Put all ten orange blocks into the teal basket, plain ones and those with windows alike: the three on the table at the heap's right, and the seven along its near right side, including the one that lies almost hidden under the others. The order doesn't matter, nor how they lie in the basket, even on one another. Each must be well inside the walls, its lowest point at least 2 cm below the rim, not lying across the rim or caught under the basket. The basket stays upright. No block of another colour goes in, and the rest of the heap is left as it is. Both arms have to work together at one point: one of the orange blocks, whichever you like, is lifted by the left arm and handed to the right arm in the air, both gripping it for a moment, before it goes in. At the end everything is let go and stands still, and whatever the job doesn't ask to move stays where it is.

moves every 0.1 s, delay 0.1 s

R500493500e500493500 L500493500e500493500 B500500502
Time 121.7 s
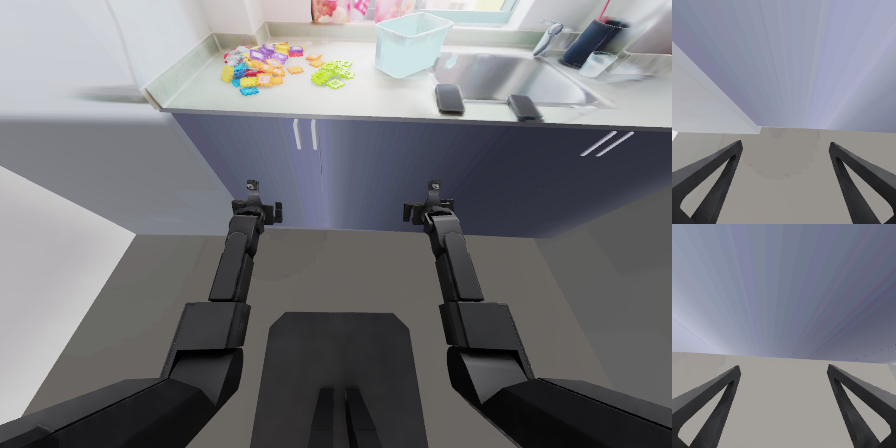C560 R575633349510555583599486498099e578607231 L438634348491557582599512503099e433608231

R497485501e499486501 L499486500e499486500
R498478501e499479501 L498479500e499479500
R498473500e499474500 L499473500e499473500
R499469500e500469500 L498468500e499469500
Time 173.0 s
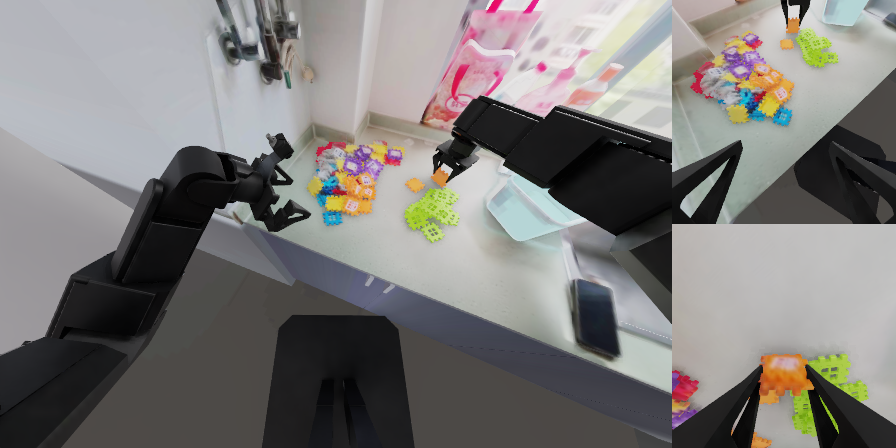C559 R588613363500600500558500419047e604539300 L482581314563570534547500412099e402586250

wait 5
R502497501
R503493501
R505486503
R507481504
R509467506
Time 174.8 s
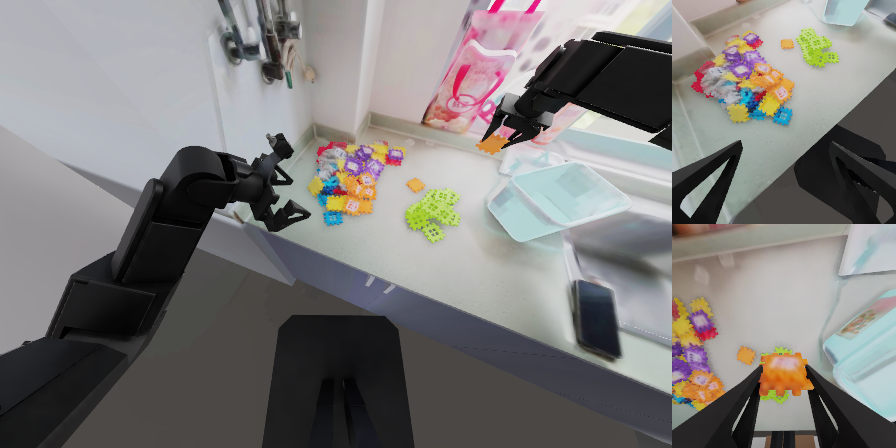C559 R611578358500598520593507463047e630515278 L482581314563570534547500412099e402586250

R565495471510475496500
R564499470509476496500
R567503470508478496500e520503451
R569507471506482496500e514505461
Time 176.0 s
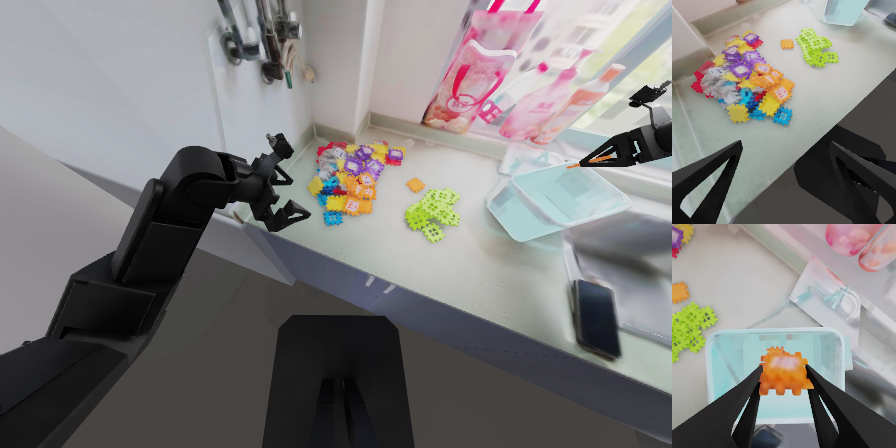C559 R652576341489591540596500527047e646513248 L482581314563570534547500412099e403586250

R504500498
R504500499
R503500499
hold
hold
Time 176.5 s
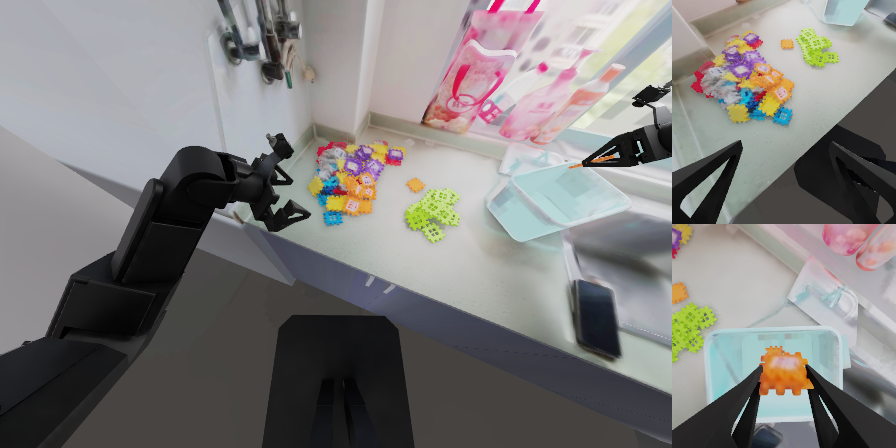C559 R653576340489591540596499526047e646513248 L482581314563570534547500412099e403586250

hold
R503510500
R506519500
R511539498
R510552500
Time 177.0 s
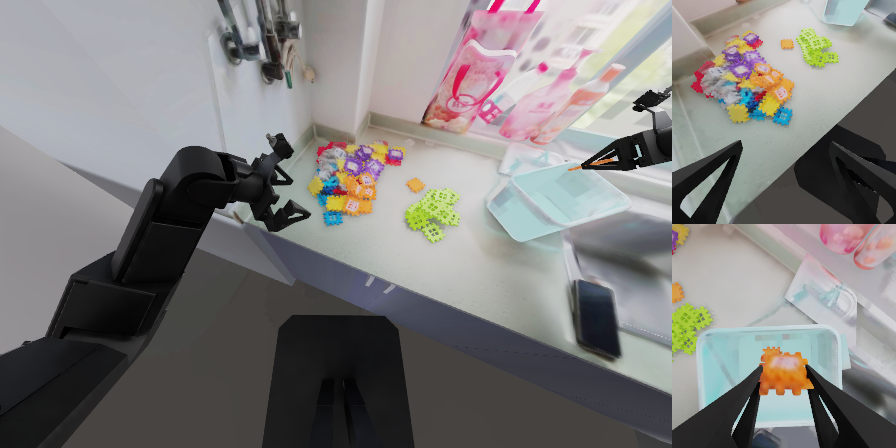C559 R657580340489589544597499525047e645515250 L482581314563570534547500412099e403586250

R503565500496499499500
R496567501496499499500
R495554500497499500500
R495543499497499500500
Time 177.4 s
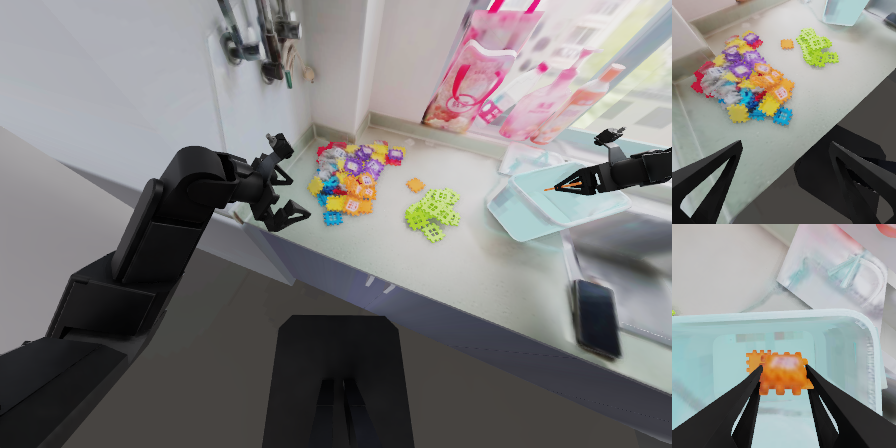C559 R658602340490590542597499525047e643521256 L482581314563570534547500412099e403586250

R498529501
R496525501
R494517502498498500519e496512506
R493511501498498500519e498509503
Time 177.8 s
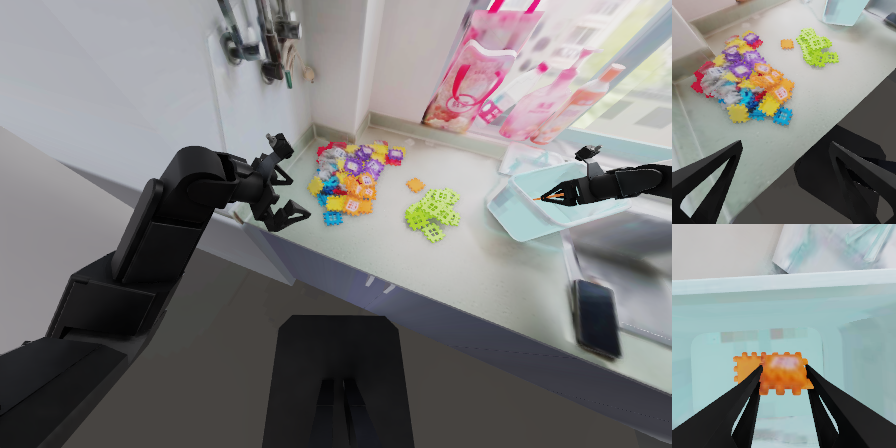C559 R660610339491591540597499526052e641525260 L482581314563570534547500412099e403586250

R493504505501499501513
R492501506
R492502506
R492502505
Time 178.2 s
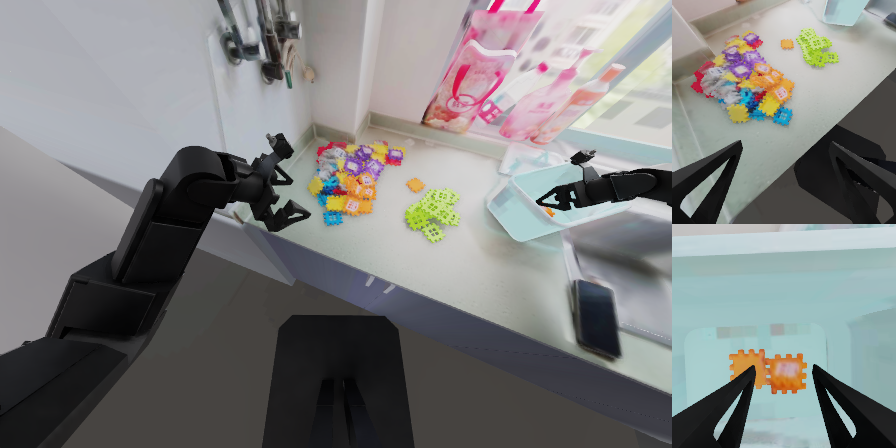C559 R660611339490591540597499525065e641526260 L482581314563570534547500412099e403586250

R493502505
R494501504
R496500503
R498500502
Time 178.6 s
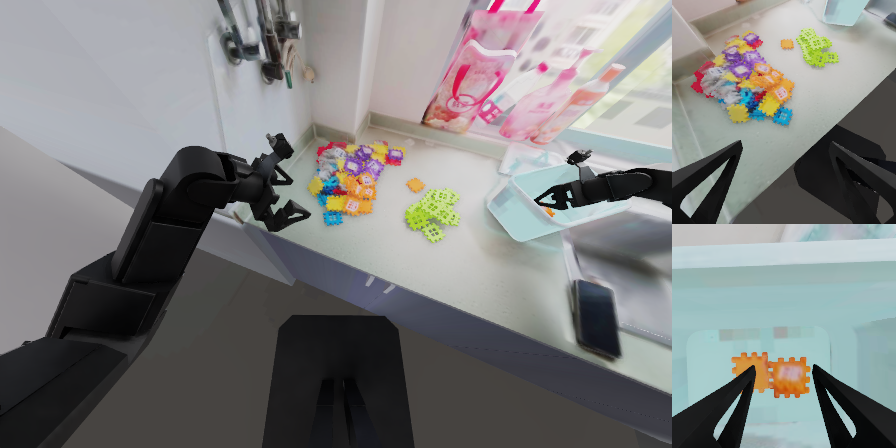C559 R658611340490591540597499526065e641527260 L482581314563570534547500412099e403586250

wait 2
R499490500
R499479500
R499454502
R505433502502501500500
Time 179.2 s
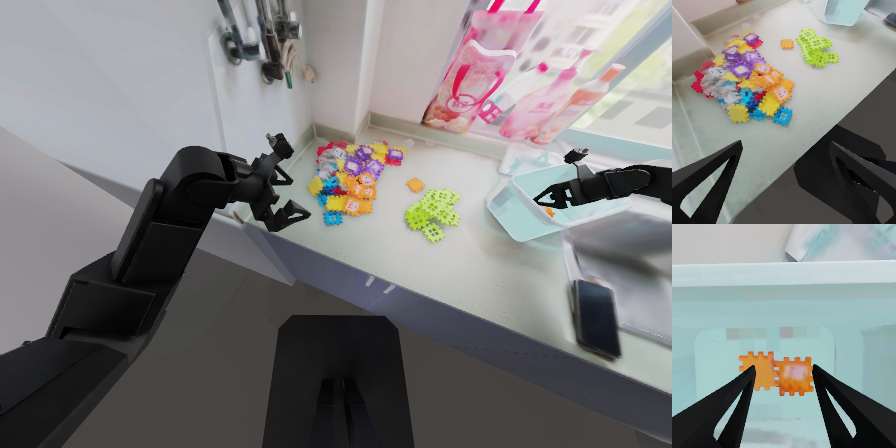C559 R656606339489592537596500528065e642524258 L482581314563570534547500412099e403586250

R497426503500499498514
R483431505496495498514
R452459513495492499508
R435482519496493498500
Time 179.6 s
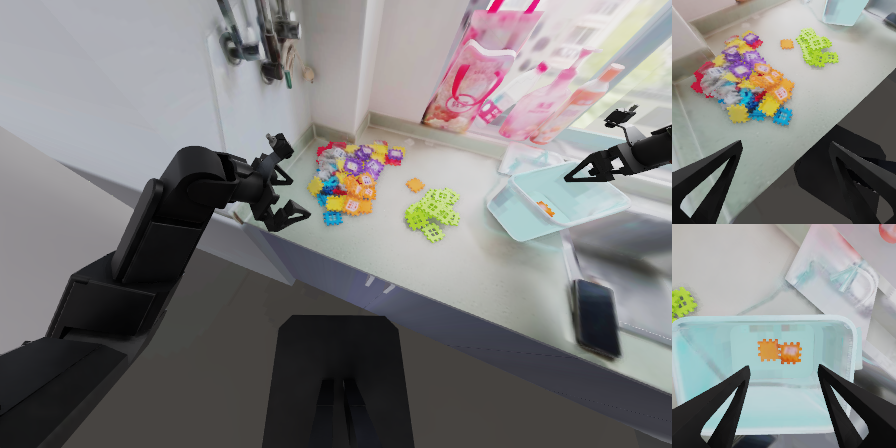C559 R653581341494595531596497528078e644517254 L482581314563570534547500412099e403586251

R417501518494489498500e493512520
R411505519493488498500e489516528
R416507517493490499500
R422510513492491498500
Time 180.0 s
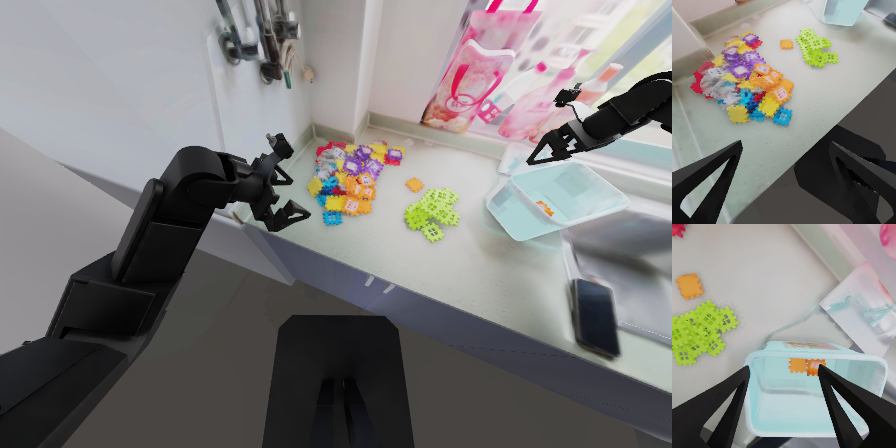C559 R627580348494597523593497536078e641519261 L482581314563570534547500412099e403586250

R425512513493492498500
R425514513493492497500
R427518512492491497500
R428519514492491497500
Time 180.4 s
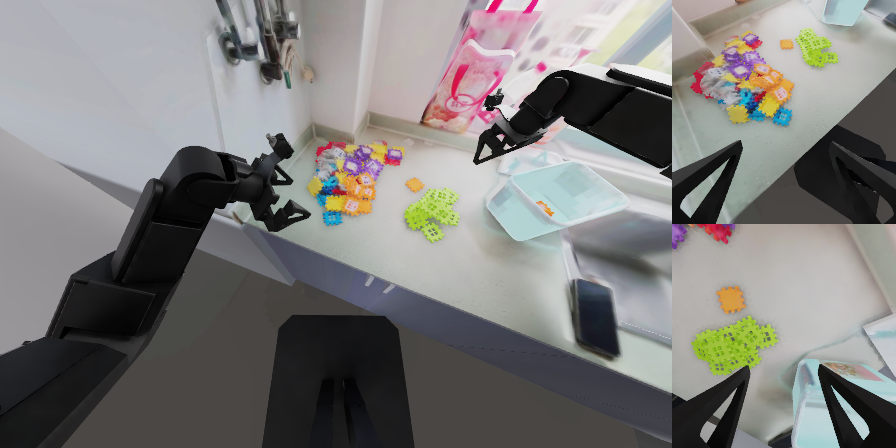C559 R594587354496599510589499545078e629524279 L482581314563570534547500412099e403586250

R435525514493493496500
R441532515493495496500e453506544
R465537510494498497500e463505532
R485538506496500497500
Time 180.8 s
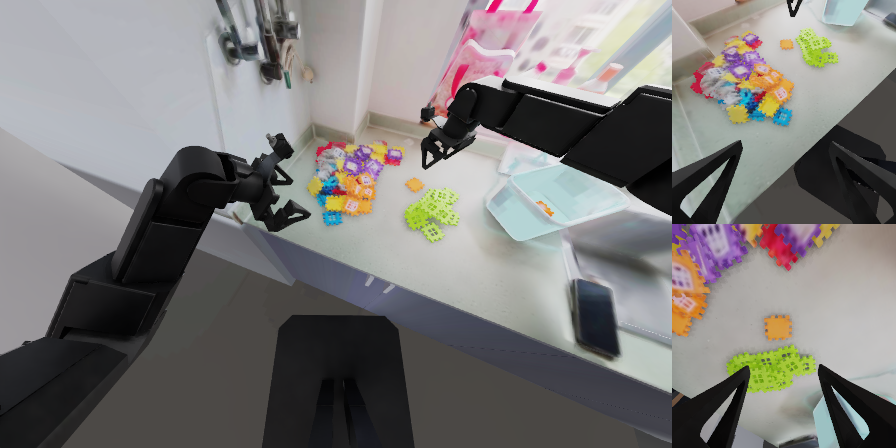C559 R570596359498600502584501554078e616528294 L482581314563570534547500412099e402586250

R504530503498502497500
R509526500498502498500
R507527496498501498500
R505525496e494502504
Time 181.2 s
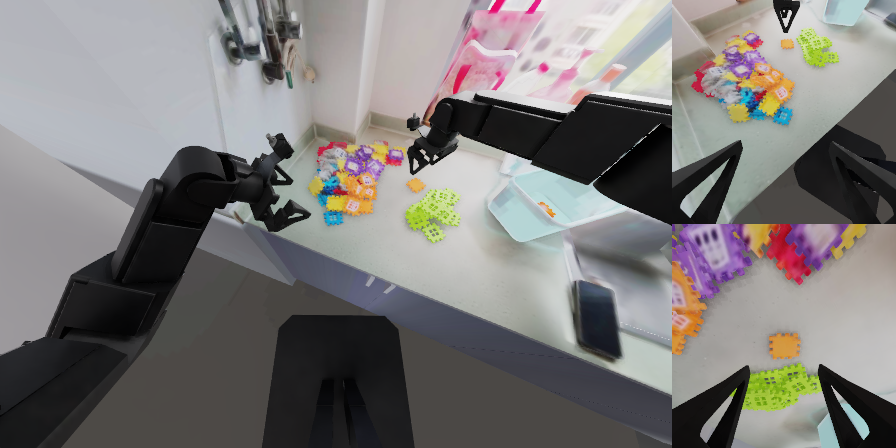C559 R568603361500600502585499553078e610530298 L482581314563570534547500412099e402586251

R504518496e495499504
R506509497498501498500
R505500502
R504500502
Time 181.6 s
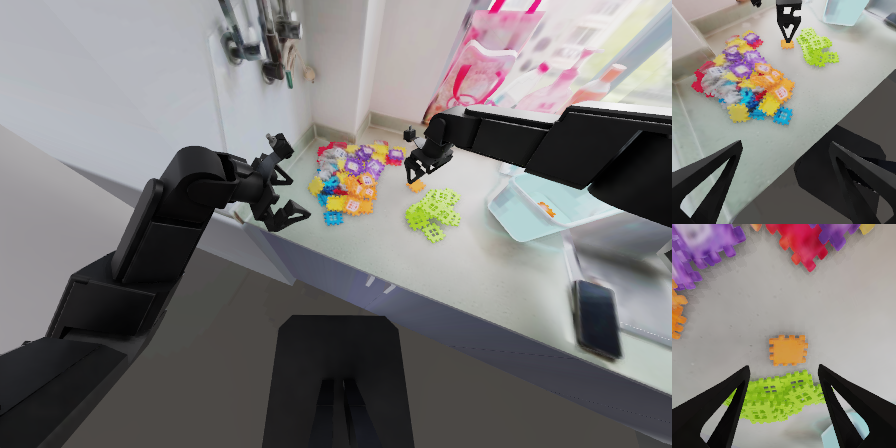C559 R568610359501600499584500554078e608531299 L482581314563570534547500412099e402586251

R505500503
R504500502
R504499502
R502499502
R502500501
R502501500
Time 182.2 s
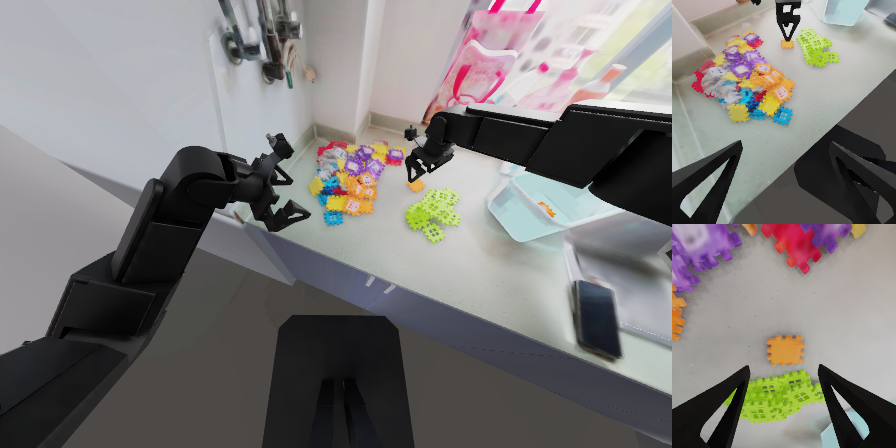C559 R568609360501600500585499553078e608531299 L482581314563570534547500412099e402586251

hold
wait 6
R502509499
R504516499499501500500
R506522498
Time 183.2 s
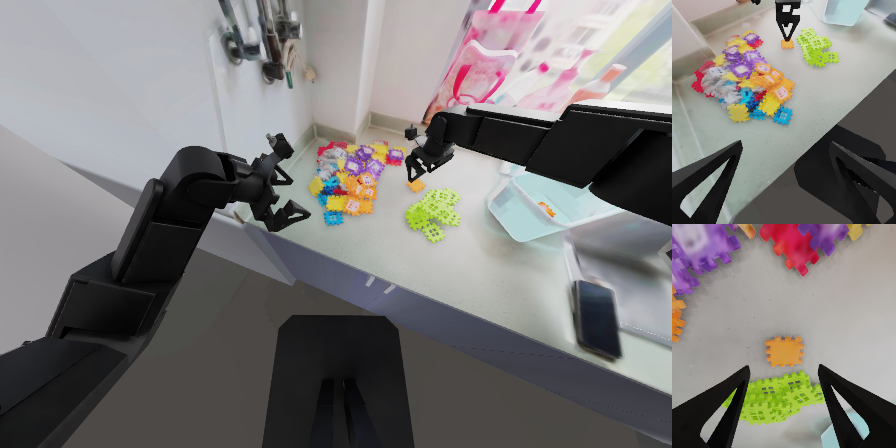C559 R569609361500600501585499553078e608531299 L482581314563570534547500412099e402586251

R504525497
R498528493
R496527493
R497521495
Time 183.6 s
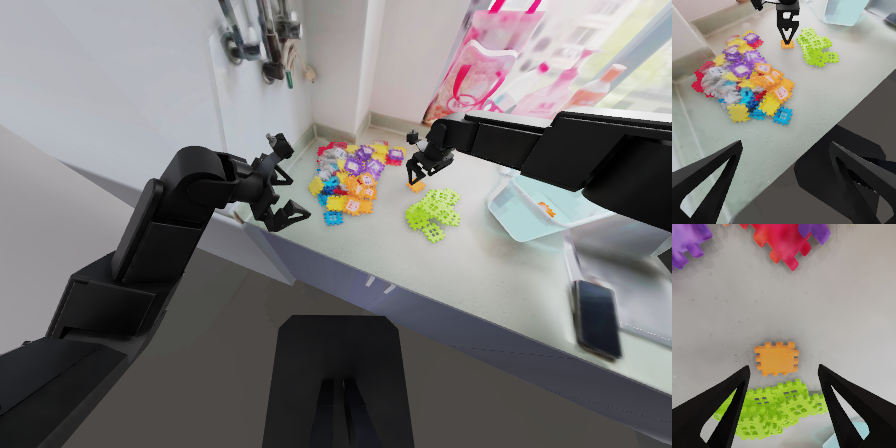C559 R570616361500600501586500551078e607533299 L482581314563570534547500412099e402586251

R499517496
R498514495
R497513495
R496511495499499499495e495503503
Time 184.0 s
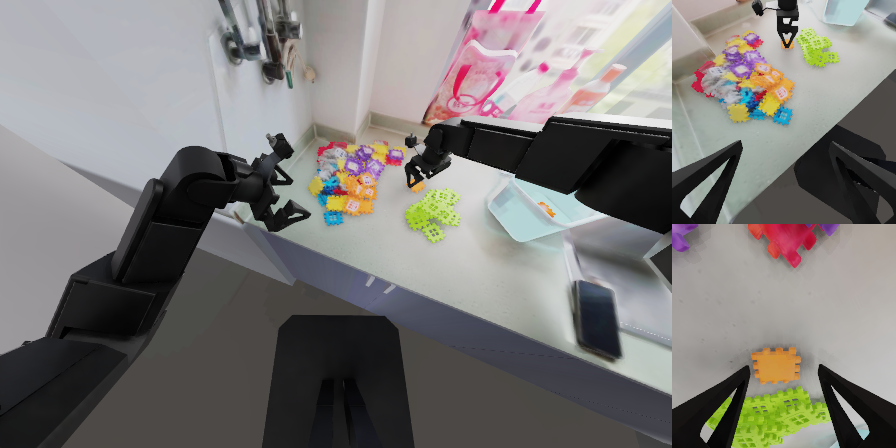C559 R570617361500600501586499551078e606535300 L482581314563570534547500412099e402586251

R496511495499500499495e496502503
R497508495498499500490
R495505497499499500490
R497504499500500500490
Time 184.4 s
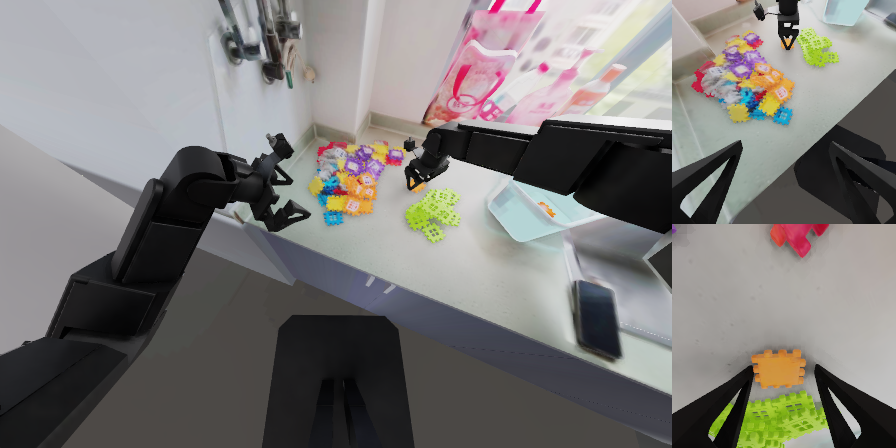C559 R570619360501600500586500551064e605535300 L482581314563570534547500412099e402586251

R498502500500500500490
R499502499500500500490
R499502499500500500490
R500502499499500500493
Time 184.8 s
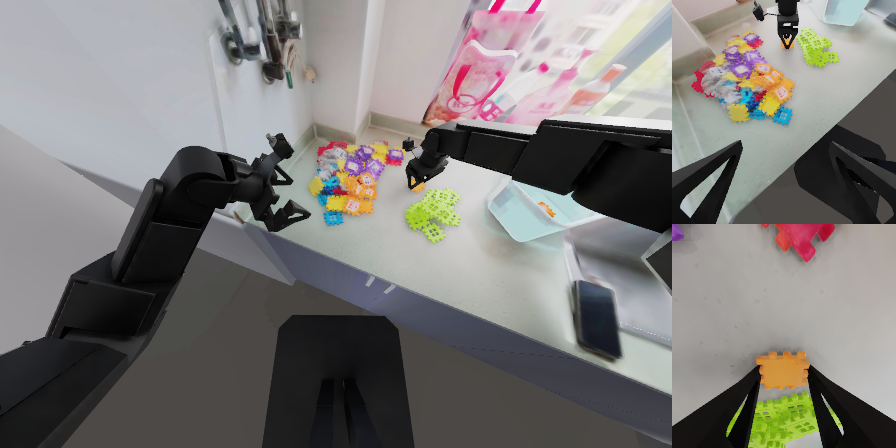C559 R569619360501600500586500551050e605535300 L482581314563570534547500412099e402586251

R500502499
R501502500
R501502500
R501502499
R501502500
R501502500
R501502500500500500495
